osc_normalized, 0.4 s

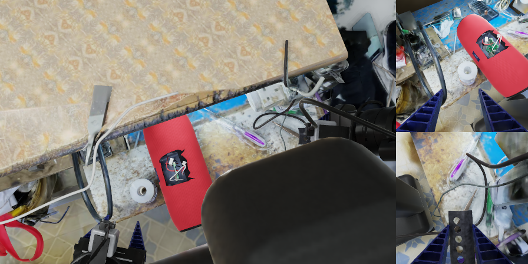R 199 -236 60, 25 50 -83, 93 -36 7, 35. L 156 191 149, 65 -38 -66, -51 -86 -1, 57. Camera 129 48 1107, 15 -5 -99, -33 -94 0

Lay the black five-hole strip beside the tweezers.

[0.026, 0.034, -0.071, 0.008, 0.010, 0.013, 1.00, 0.000, 0.000, 0.000, 0.000, 0.000, 0.000, -0.08]
